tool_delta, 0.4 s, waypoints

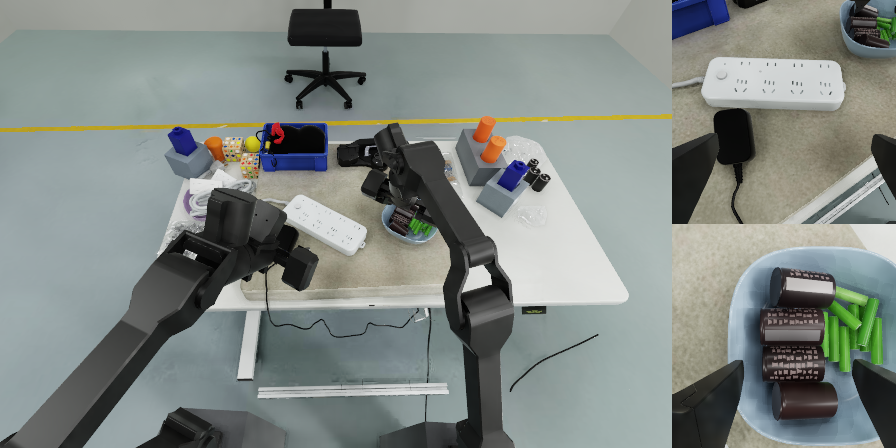R 173 592 476, 22 91 35, 86 -1 -52, 61. L -84 502 320, 38 65 65, 86 0 -51, 85. Camera 733, 2 81 58, 100 -2 0

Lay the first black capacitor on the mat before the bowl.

R465514515522461511499 L500500500500500500501
